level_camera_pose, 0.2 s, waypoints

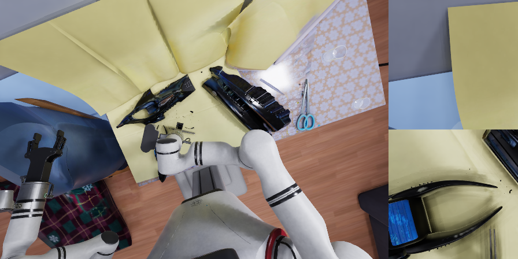R -67 741 -133, -1 100 0, 23 0 97, 9. L -441 500 -109, -13 57 81, 99 3 13, 63. Camera 749, 0 99 -17, 100 0 0
R483685217499600500523500597009 L390625223487557581599503513063

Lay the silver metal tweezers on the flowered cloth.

R483685217499600500523500597000
